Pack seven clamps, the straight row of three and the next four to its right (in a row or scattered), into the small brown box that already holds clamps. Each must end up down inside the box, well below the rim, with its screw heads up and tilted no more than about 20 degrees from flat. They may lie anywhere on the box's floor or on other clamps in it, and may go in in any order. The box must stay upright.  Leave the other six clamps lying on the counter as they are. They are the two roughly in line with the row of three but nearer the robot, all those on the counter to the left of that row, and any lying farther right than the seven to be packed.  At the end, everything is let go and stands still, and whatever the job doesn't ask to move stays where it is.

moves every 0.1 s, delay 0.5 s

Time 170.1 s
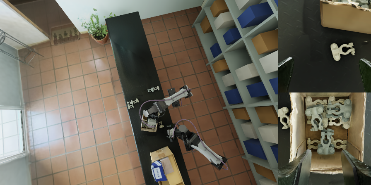C579 R526774243489575435401501517039 L561789216418557499499500600087

R500502500
R500502500
R499502500
R499502500
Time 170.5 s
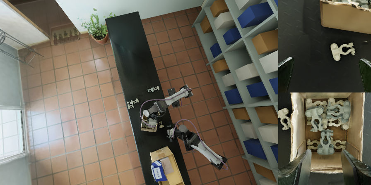C579 R526774243489575435401501517039 L561789216418557499499500600087

R499502500
R499502500
R499502500
R499502500
hold
R499502500
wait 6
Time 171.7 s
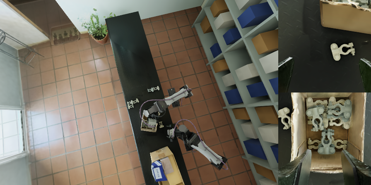C579 R526774244490575435401501517039 L561789216418557499499500600087

done
